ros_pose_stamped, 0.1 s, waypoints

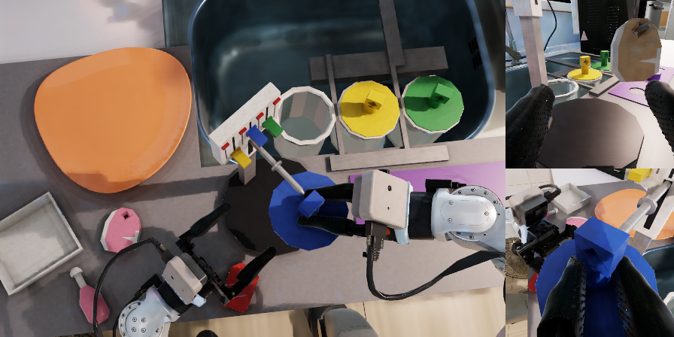R 254 -54 198, 38 84 -39, 91 -41 1, 19. L 264 27 103, 43 -90 11, -90 -43 0, 71. Camera 163 45 803, 25 -7 -97, -28 -96 0
right_pose: {position: {x: 0.2540, y: -0.0545, z: 0.1984}, orientation: {x: -0.699, y: -0.457, z: -0.465, w: 0.295}}
right_gripper: {position: 0.0194}
left_pose: {position: {x: 0.2641, y: 0.0273, z: 0.1027}, orientation: {x: 0.565, y: -0.354, z: 0.630, w: 0.398}}
left_gripper: {position: 0.0715}

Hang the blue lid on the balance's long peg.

right_pose: {position: {x: 0.2697, y: -0.0507, z: 0.1944}, orientation: {x: -0.706, y: -0.448, z: -0.464, w: 0.294}}
right_gripper: {position: 0.0083}
left_pose: {position: {x: 0.2635, y: 0.0281, z: 0.1030}, orientation: {x: 0.566, y: -0.354, z: 0.631, w: 0.395}}
left_gripper: {position: 0.0724}
